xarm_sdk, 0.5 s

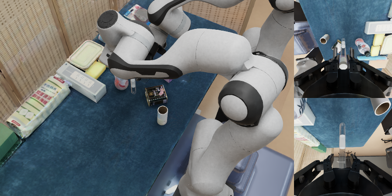R 419 36 269, 11 82 -56, -99 13 -1, 49. L 419 45 326, -4 -28 -96, 99 -14 0, 21. Camera -29 699 1281, 28 -48 -83, -87 -50 0
right.set_servo_cartesian([419.4, 35.8, 269.4, -179.4, 56.1, -97.2])
right.set_gripper_position(488)
left.set_servo_cartesian([419.2, 45.0, 326.4, 179.9, 16.6, 82.0])
left.set_gripper_position(207)

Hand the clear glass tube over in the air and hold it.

right.set_servo_cartesian([405.3, -5.4, 272.0, -182.0, 51.2, -102.9])
right.set_gripper_position(596)
left.set_servo_cartesian([428.3, 54.6, 326.6, 179.9, 16.6, 81.9])
left.set_gripper_position(0)
